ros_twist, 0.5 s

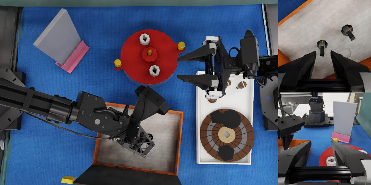R 51 -101 200, -1 100 0, 100 1 0, 37. L -107 34 77, -1 -2 -100, -64 -77 2, 26. Camera -141 -7 792, 21 2 -98, 1 -100 -2

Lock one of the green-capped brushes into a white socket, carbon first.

right_twist: {linear: {x: 0.000, y: 0.000, z: 0.000}, angular: {x: 0.00, y: 0.00, z: 0.00}}
right_gripper: {position: 0.038}
left_twist: {linear: {x: 0.000, y: 0.000, z: -0.007}, angular: {x: 0.00, y: 0.00, z: -0.01}}
left_gripper: {position: 0.026}
